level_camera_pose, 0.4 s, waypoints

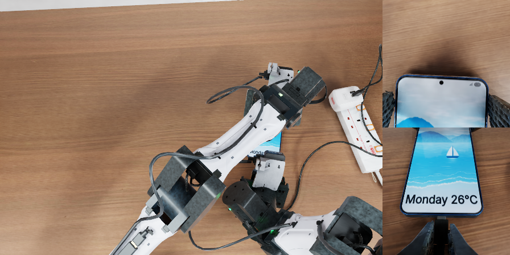R 166 891 239, 15 54 83, 99 -1 -17, 11. L 193 888 393, 6 89 46, 99 1 -14, 77. Camera 906, 0 93 36, 100 0 0
R542723310515554583599499483011 L548722348506589546599501486077

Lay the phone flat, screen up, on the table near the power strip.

R543718313521547586597500476000 L550727343506592539598501482066
